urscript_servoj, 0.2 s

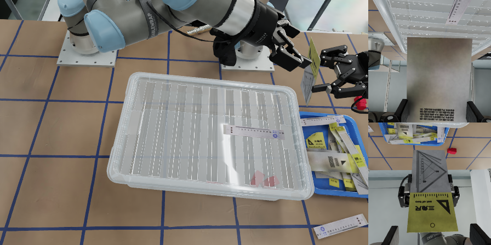R joints 120 -67 76 -145 -39 142, 479 295 473, -1 90 -43, -100 -1 0, 87. L joints -49 -102 -85 -145 45 -22, 479 361 383, -1 -94 -34, 100 -1 -1, 73. Camera 870 7 830, -49 6 -87, 2 100 6
servoj([2.0955, -1.1647, 1.3199, -2.5236, -0.6766, 2.4845]) # right
rq_move(1) # right
servoj([-0.8574, -1.7749, -1.4777, -2.5368, 0.7932, -0.3805]) # left
rq_move(42) # left

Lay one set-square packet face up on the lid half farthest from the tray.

servoj([2.1200, -1.1204, 1.2992, -2.5694, -0.6939, 2.5137]) # right
rq_move(0) # right
servoj([-0.8572, -1.7749, -1.4774, -2.5360, 0.7936, -0.3795]) # left
rq_move(74) # left
